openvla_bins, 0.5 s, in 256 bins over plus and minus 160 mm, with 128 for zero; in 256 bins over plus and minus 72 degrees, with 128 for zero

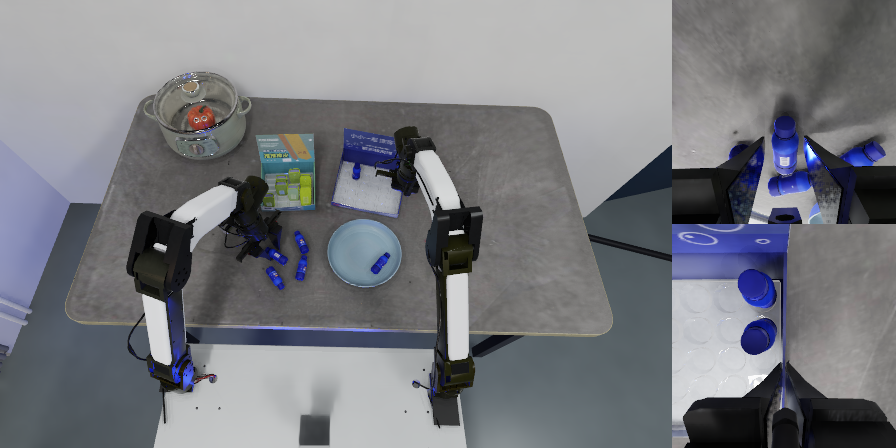R 192 -98 1124, 3 29 96, 97 22 -10, 2. L -168 76 1046, 29 62 72, 56 -73 40, 34. Camera 981, 2 -47 -88

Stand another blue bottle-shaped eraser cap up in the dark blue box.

128 128 128 128 128 128 1 128 128 128 128 128 127 27
